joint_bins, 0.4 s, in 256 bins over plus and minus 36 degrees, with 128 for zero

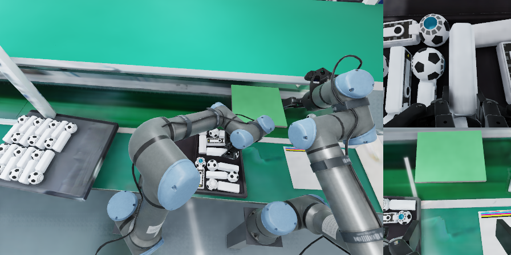R joints -72 -55 -111 -76 82 15, 382 -363 418, 48 1 -88, -1 -100 -1, 87. L joints -137 -112 -95 -81 108 222, 320 -116 107, 2 42 -91, 100 -5 0, 30. Camera -181 36 1039, 57 2 -82, 7 -100 2

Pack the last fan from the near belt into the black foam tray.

128 128 128 128 128 128 254 128 124 124 135 128 128 0
